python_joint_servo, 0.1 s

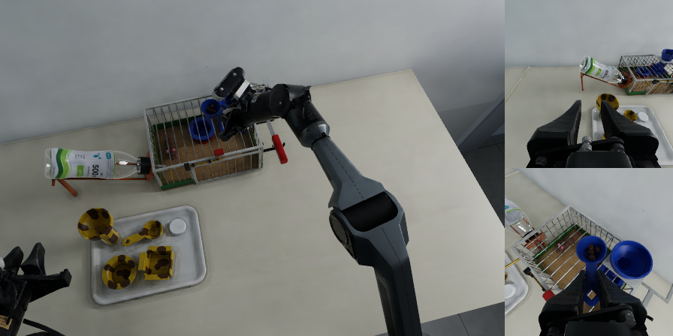R joints 13 137 -126 30 51 -43, 577 -89 175, 49 49 -72, 70 -71 -1, 18. L joints 0 55 -31 2 12 -2, 303 297 259, 89 -1 -46, -2 -100 -2, 30. Camera 68 -40 864, 46 -10 -88, -21 -98 0
right.servo_j([0.220, 2.388, -2.202, 0.519, 0.890, -0.757])
right.gripper.move(0.018)
left.servo_j([-0.004, 0.952, -0.548, 0.026, 0.204, -0.028])
left.gripper.move(0.030)

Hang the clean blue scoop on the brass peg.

right.servo_j([0.219, 2.372, -2.200, 0.517, 0.884, -0.753])
right.gripper.move(0.002)
